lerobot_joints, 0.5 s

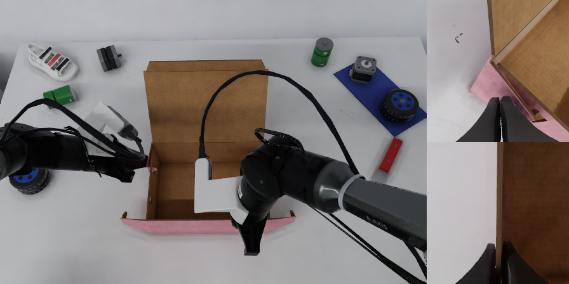R joints 47 101 -64 10 52 -50, 209 -34 62, -2 14 -99, 100 1 -2, 2. L joints 1 100 -47 -70 48 92, 326 154 68, 26 -66 -70, -70 -63 34, 0. Camera 5 1 706, 49 2 -87, 1 -100 -2
{"right_j1.pos": 47.4, "right_j2.pos": 101.5, "right_j3.pos": -63.7, "right_j4.pos": 9.8, "right_j5.pos": 51.8, "right_j6.pos": -50.1, "right_grip.pos": 3, "left_j1.pos": 0.6, "left_j2.pos": 99.7, "left_j3.pos": -46.6, "left_j4.pos": -69.9, "left_j5.pos": 47.5, "left_j6.pos": 92.2, "left_grip.pos": 0}

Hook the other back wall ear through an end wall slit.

{"right_j1.pos": 47.5, "right_j2.pos": 101.1, "right_j3.pos": -63.0, "right_j4.pos": 10.1, "right_j5.pos": 50.8, "right_j6.pos": -51.5, "right_grip.pos": 0, "left_j1.pos": -2.0, "left_j2.pos": 100.2, "left_j3.pos": -46.2, "left_j4.pos": -71.7, "left_j5.pos": 53.3, "left_j6.pos": 92.0, "left_grip.pos": 0}
